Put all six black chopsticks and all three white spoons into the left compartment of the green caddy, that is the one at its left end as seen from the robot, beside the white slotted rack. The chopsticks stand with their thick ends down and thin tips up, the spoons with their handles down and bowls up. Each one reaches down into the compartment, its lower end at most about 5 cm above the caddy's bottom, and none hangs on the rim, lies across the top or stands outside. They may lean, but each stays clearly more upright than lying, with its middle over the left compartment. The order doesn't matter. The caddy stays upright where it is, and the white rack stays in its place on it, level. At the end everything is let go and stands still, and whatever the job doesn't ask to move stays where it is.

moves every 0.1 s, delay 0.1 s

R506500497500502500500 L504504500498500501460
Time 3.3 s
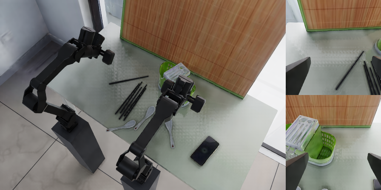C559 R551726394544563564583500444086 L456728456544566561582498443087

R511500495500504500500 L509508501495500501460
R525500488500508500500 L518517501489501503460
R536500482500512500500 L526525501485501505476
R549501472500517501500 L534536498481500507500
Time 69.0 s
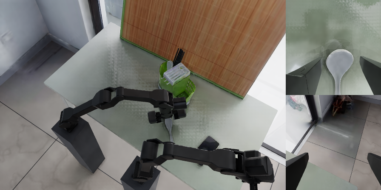C559 R613734298573567487482500402086 L535790387519598501597481513052

L501505497
L500505499
L500503500
hold
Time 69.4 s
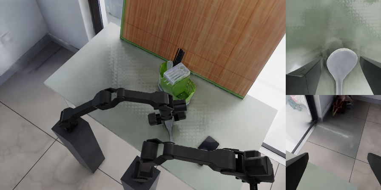C559 R613734298573567487482500402086 L535792386519598501597481513052

hold
hold
L500500501500500500460
L500501500500500501460
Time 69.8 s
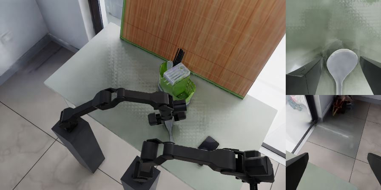C559 R613734298573567487482500402086 L535793386519598501597481513045

L500501500500500500463
L500500500500500500466
L498496500500500500466
L497491500500500500466
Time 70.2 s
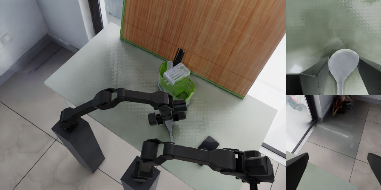C559 R613734298573567487482500402086 L535793386519598501597481513034

L493482502501502498490
L492472505501504496490
L489462512503508492490
L487455519505511487490
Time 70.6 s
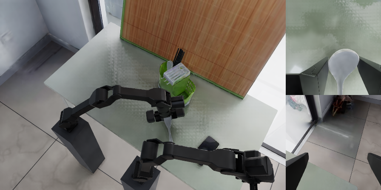C559 R613734298573567487482500402086 L532784388523597502597477509034

L483451529510515482490
L482452535513518479490
L483455542517518478490
L487458546520517478490
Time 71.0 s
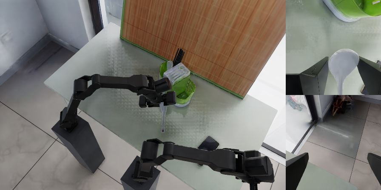C559 R613734298573567487482500402086 L526765400547588507587454484034

L489460550523515479490
L489461552524513480490
L489460552527511482490
L490460551529509484490
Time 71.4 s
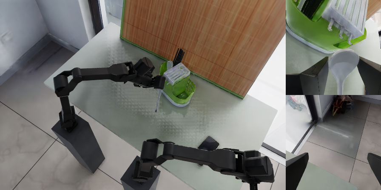C559 R613734298573567487482500402086 L522749420573566518565442452034

L493462547531506487490
L496463545532505489490
L505465540532503490490
L511467538532501491490
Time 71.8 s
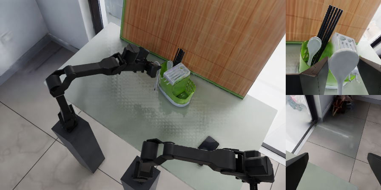C559 R613734298573567487482500402086 L520734439585540534550458424034

L519474529527500493490
L523479525522499495490
L519488515514499497490
L514494508509499498490
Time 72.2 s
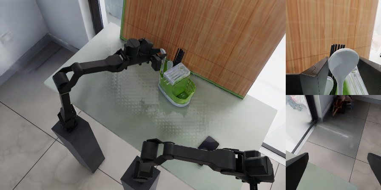C559 R613734298573567487482500402086 L528724451588519543546483413034

L506498504504500499490
L502499501
hold
hold
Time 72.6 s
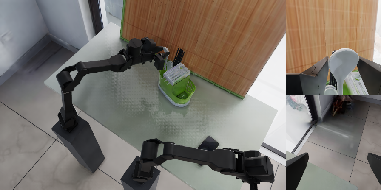C559 R613734298573567487482500402086 L530724452588516544546487412034

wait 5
L500505500500500500506
L500512500
L500526500
L500536500
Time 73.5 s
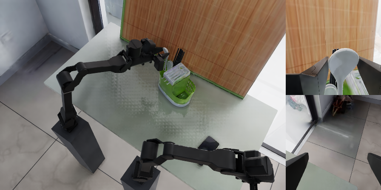C559 R613734298573567487482500402086 L530726452588515544546487412035

L500542499
L499542499
L499539499
L500539499
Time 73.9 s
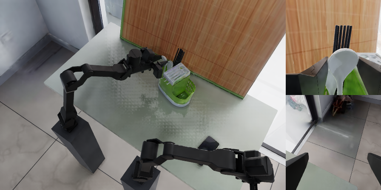C559 R613734298573567487482500402086 L529742452588516544546487412035

L500530499
L500525499
L500516500
L500511500
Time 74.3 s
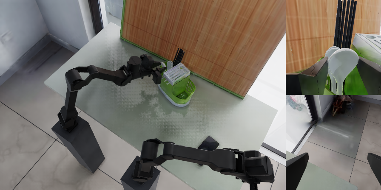C559 R613734298573567487482500402086 L529753451588516544546487412035

L499506500
L499503500
hold
hold
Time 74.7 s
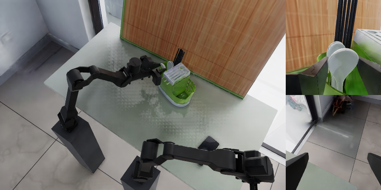C559 R613734298573567487482500402086 L529755451588516544546487412035

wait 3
L500501500500500500514
L500500501500499500512
L500501500500500500507
hold
hold
